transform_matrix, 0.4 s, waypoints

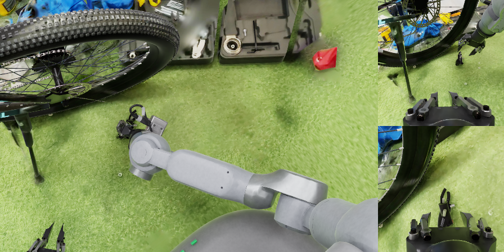R 567 -79 72, 53 -7 -85, -75 -50 -43, 59. L 422 219 228, 60 -50 -62, -71 -69 -14, 20. Camera 159 18 1390, 23 -17 -96, -60 -80 0
right matrix: 0.393 -0.752 0.529 0.567 -0.862 -0.502 -0.072 -0.079 0.320 -0.427 -0.846 0.072; gripper: 0.059
left matrix: 0.354 -0.714 0.604 0.422 -0.526 -0.686 -0.503 0.219 0.773 -0.139 -0.619 0.228; gripper: 0.020

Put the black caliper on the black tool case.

right matrix: 0.395 -0.755 0.523 0.587 -0.863 -0.501 -0.072 -0.076 0.316 -0.423 -0.849 0.029; gripper: 0.060
left matrix: 0.354 -0.715 0.603 0.422 -0.527 -0.685 -0.503 0.219 0.773 -0.140 -0.619 0.228; gripper: 0.022
